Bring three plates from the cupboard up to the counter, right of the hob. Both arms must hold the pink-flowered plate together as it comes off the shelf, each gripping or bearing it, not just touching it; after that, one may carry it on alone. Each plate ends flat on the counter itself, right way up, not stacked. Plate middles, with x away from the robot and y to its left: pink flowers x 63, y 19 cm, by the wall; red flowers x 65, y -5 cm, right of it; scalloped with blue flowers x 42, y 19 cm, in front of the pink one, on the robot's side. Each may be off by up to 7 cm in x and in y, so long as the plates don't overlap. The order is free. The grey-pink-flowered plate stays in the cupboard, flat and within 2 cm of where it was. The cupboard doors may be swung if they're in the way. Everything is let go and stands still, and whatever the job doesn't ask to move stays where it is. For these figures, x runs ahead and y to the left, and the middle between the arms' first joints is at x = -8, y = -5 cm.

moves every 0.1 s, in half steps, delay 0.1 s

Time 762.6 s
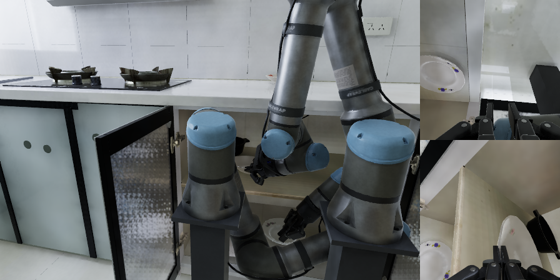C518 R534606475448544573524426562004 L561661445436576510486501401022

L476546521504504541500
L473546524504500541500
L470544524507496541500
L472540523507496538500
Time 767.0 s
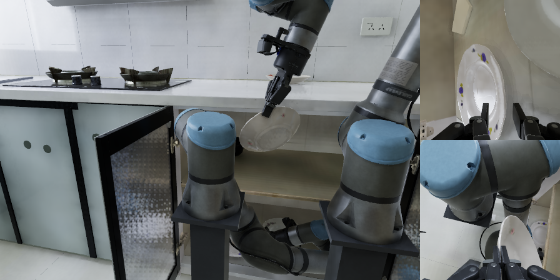C518 R532530419455589495505509599004 L551707493429558541556581482033

R453346501480528531497
R451346513486522534497
R448348518490520535497
R446358542497518534497
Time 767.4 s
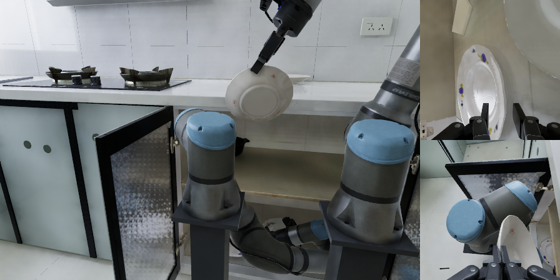C518 R524505421438579495515519597004 L552706493429558541556581482033

R444366559501518533497
R448396600514518525497
R452422625523520520497
R463462650530520507497
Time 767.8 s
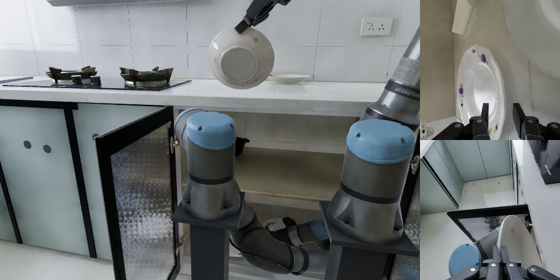C518 R515484437426567508524516596004 L552706493429558541556581482033

R470482654533518501497
R482506660534516494497
R487516660535514493497
R493526660535514490497
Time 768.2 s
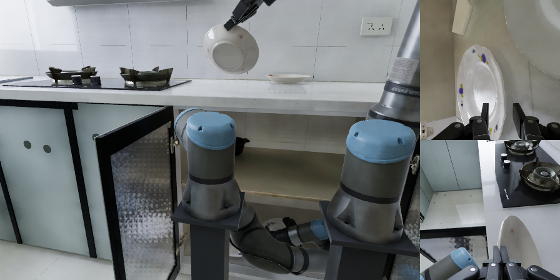C518 R510484466429564530534495594004 L552706493429558541556581482033

R496528660535512487497
R500534658535512484497
R502536657535510482497
R506540656535508482497
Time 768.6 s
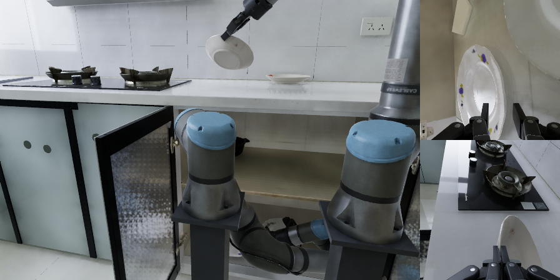C518 R510490495438561549539470587004 L552706493429558541556581482033

R507538654535508482497
R511542653534508480497
R511542653534508480497
R516542648531508480497
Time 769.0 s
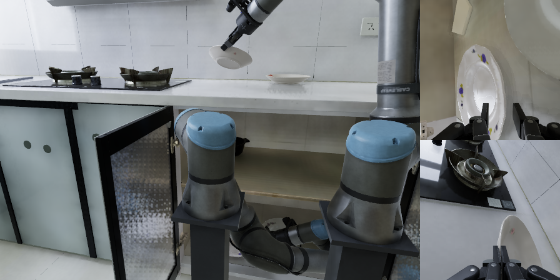C518 R512497523448555565538447576004 L552706493429558541556581482033

R517542644531508480497
R517544633530506482497
R517546624528506483497
R514564585518504487497
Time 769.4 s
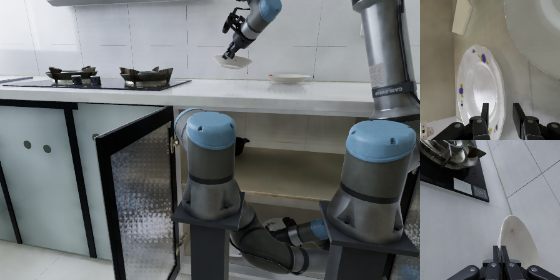C518 R515505548457547577534430563004 L552706493429558541556581482033

R510580552511504492497
R504576516
R501556507
R500536500
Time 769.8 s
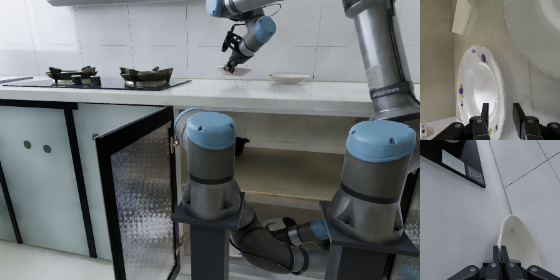C518 R516519555460545580532426558004 L552706493429558541556581482033

R500532500
R500518500
R500510500
R500502500500500500535
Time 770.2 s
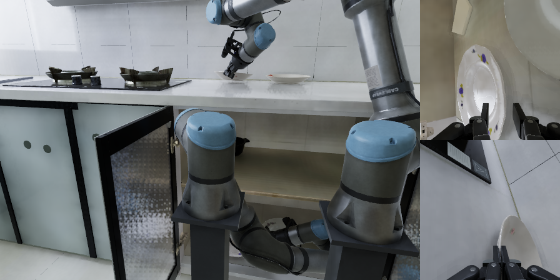C518 R516522555460545580532426558004 L552706493429558541556581482033

R500502500500500500535
R500502500500500500535
R501502499500500500522
R501502499500500500509
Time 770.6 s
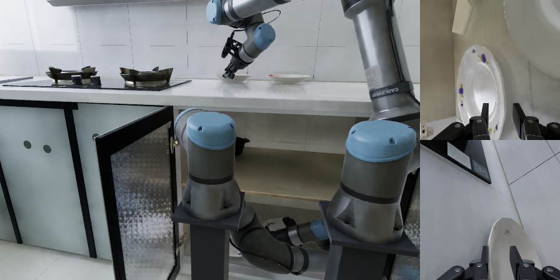C518 R516522555460545580532426558039 L552706493429558541556581482033

hold
hold
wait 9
L490506516504498490500
L480510531507498482500
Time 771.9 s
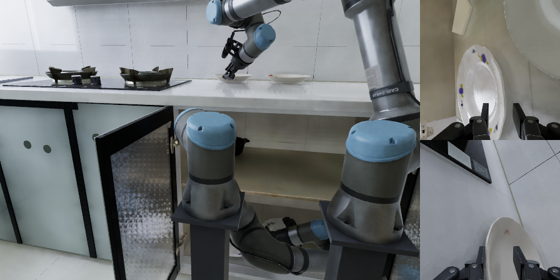C518 R516522555460545580532426558039 L551707494431559541559579484033

L472512531507498484500
L470512518503500494500
L475510509
L476510507
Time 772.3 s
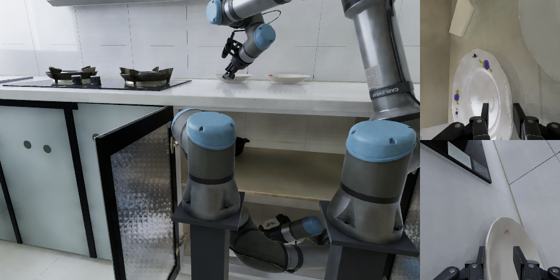C518 R516522555460545580532426558039 L547709498434562542563577486033

L483506506
L486506503
L493508501500500500490
L496512499500500500490
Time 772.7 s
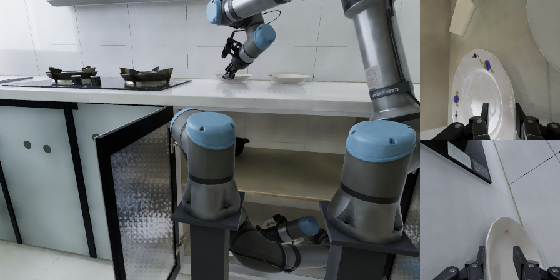C518 R516522555460545580532426558039 L545710499434562542563577486029

L497514500500500500481
L500514500500500500490
L501514501500500500482
L501514499500500500490
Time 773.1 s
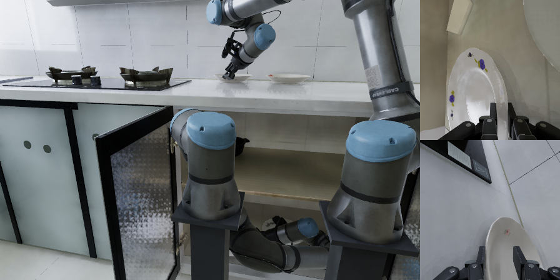C518 R516522555460545580532426558039 L544712499434562542562577486011

L501508499500500500486
L501504499500500500493
L501504499500500500493
L501504499499500499493
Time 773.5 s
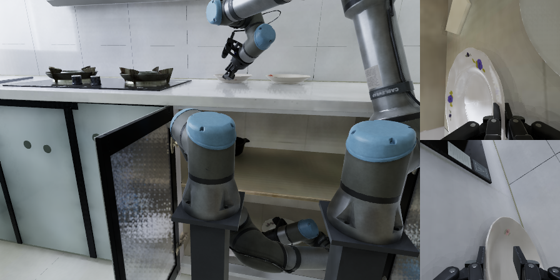C518 R516522555460545580532426558039 L545713499433561542562577485007

L500504500
L500504497
L499504499
L500504497
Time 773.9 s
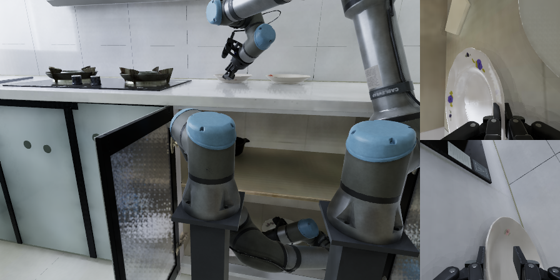C518 R516522555460545580532426558039 L545713499434562542562577485007

L499504499
L499504499
L499504499
L499504499
L499504499
L499504499
L499504499
L499504499
L499504499
L499504499
L499504499
L499504499
L499504499
L500504497
R487490479 L499484496
R476482459500498500500 L499462496
R469462449 L499452487494502508493
R476452456 L500460480489506514495
R479434465 L501466470484510521500
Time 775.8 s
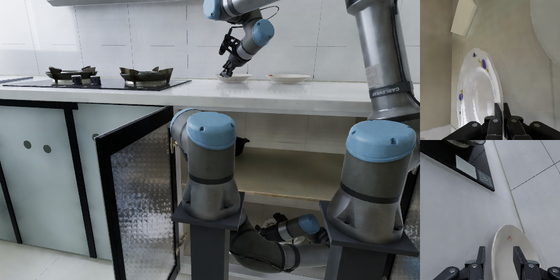C518 R511515547459545579532426559039 L545705497431560541558579480004

R482426470 L504468470483510523500
R489448483 L501482479487506516496
R496478493 L499494490494502506496
L500498500
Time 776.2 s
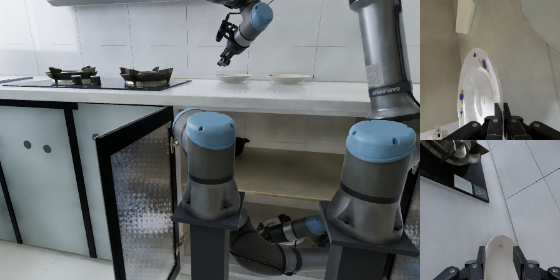C518 R510507544459545579532426559039 L546702494428557540551582473004

hold
hold
hold
R494506469496500499500 L503484483487504513496
R490510439494500497500 L508470466475510525496
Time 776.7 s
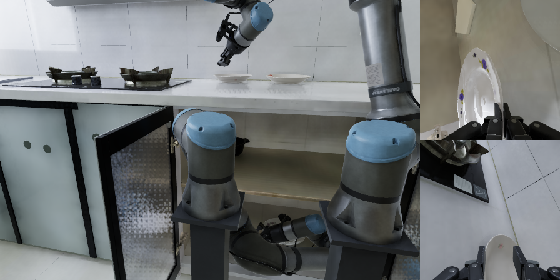C518 R510507543459545579532426559039 L545701493428557539549582472004

R487518402492500494500 L515454448463514537496
R487518391490500493500 L520448446462514538496
R486522376489496492500 L518442442459514541496
R486524367490494493500 L518440442458516542496
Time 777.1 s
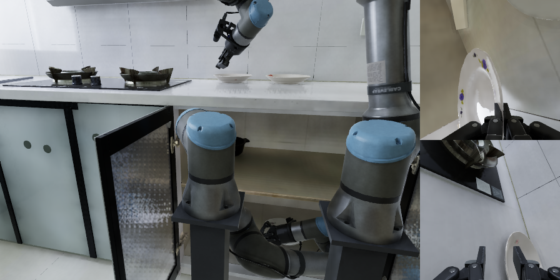C518 R507510524461552576529428564039 L548692484418546533525582449004

R489526356490492493500 L518436439455516545496
R489526350489492494500 L515436439455514545496
R491528347487488496500 L515430434456508547496
R491530347486486497500 L515426431460504548496
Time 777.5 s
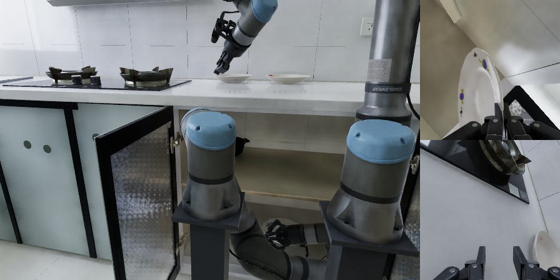C518 R505515496458558570522432570039 L551680472410530530498567426004

R497534347483486500500 L515412422470494550496
R498536346479486501500 L517404415480486548496
R508544347475486503500 L518402417501476541496
R510548349470484504500 L521408422518474535496
